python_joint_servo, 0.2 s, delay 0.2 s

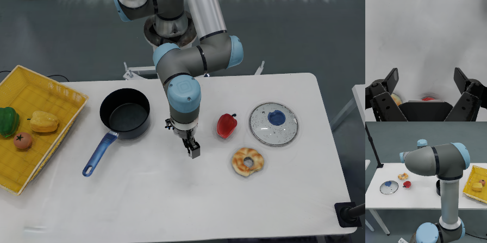R joints 137 -111 -100 -60 90 82, 498 339 101, 0 0 -100, -57 -82 0, 88. Camera 827 523 1000, -39 -22 -89, -48 88 -1
arm.servo_j([2.394, -1.929, -1.737, -1.049, 1.568, 1.433])
arm.gripper.move(0.088)

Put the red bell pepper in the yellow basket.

arm.servo_j([2.651, -1.861, -1.896, -0.962, 1.571, 1.229])
